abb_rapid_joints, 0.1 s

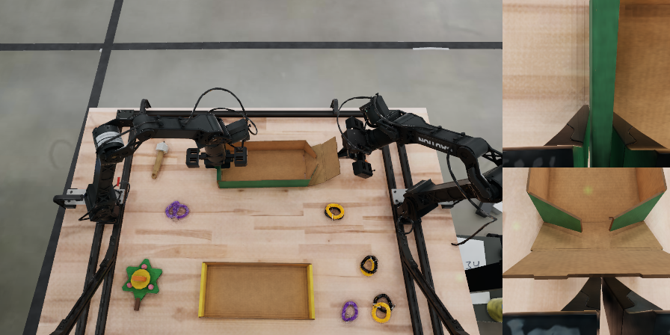R joints -58 75 35 -30 -31 -55, 169 -257 85, -1 61 -79, 100 3 0, 1. L joints 26 118 79 -51 1 -66, 155 125 30, -1 -1 -100, 2 -100 1, 8. Camera -301 6 1047, 41 1 -91, 0 -100 -1
T_ROB_R: MoveAbsJ [-58.3,74.6,35.4,-30.4,-31.1,-54.8], vmax, fine, tool0;
T_ROB_R: g_MoveTo 1.1;
T_ROB_L: MoveAbsJ [25.9,118.2,79.1,-51.1,0.7,-66.2], vmax, fine, tool0;
T_ROB_L: g_MoveTo 8.3;

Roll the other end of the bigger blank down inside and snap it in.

T_ROB_R: MoveAbsJ [-53.7,74.8,39.1,-31.3,-29.5,-50.3], vmax, fine, tool0;
T_ROB_R: g_MoveTo 41.1;
T_ROB_L: g_MoveTo 0.0;
